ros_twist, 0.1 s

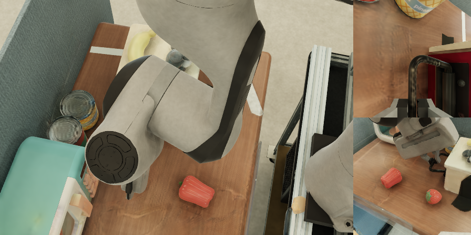R 370 -9 44, 2 -53 -85, 3 -85 53, 9. Camera 241 316 796, 10 -43 -89, -97 -22 0

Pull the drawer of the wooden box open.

twist: {linear: {x: 0.000, y: 0.000, z: 0.000}, angular: {x: 0.00, y: 0.00, z: 0.00}}
gripper: {position: 0.001}
